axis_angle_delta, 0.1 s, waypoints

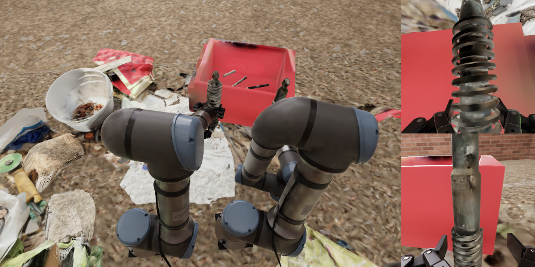R 387 -421 183, 93 -16 -34, -18 -98 -2, 88. L 517 -148 200, 81 -39 -43, 43 90 -1, 64. Camera -169 -43 982, 56 -3 -83, -8 -100 -2

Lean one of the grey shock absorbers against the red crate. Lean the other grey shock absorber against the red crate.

right position: -0.6 -1.7 1.0; rotation: 0.01 0.01 1.00 2.1; gripper: 8.7
left position: -1.7 -2.7 1.5; rotation: -0.03 -0.53 0.85 1.2; gripper: 2.4
